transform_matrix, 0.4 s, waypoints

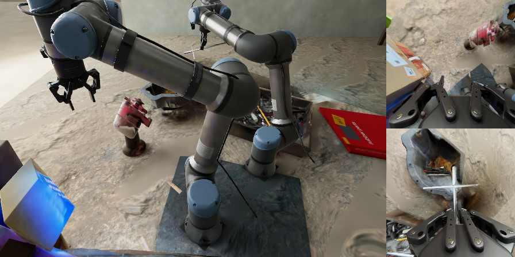R 659 -499 401, 24 -6 -97, 73 -65 22, 10. L 372 387 514, 16 -4 -99, -10 -99 2, 61. Camera -307 589 892, 55 -56 -62, -72 -69 -1
right matrix: 0.644 0.727 0.238 0.659 0.757 -0.651 -0.058 -0.499 0.113 0.217 -0.970 0.401; gripper: 0.010
left matrix: 0.982 -0.098 0.164 0.372 -0.092 -0.995 -0.039 0.387 0.167 0.023 -0.986 0.514; gripper: 0.061

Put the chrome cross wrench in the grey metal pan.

right matrix: 0.533 0.818 0.218 0.717 0.836 -0.549 0.014 -0.442 0.131 0.175 -0.976 0.308; gripper: 0.000
left matrix: 0.982 -0.098 0.164 0.372 -0.093 -0.995 -0.039 0.387 0.167 0.023 -0.986 0.514; gripper: 0.062
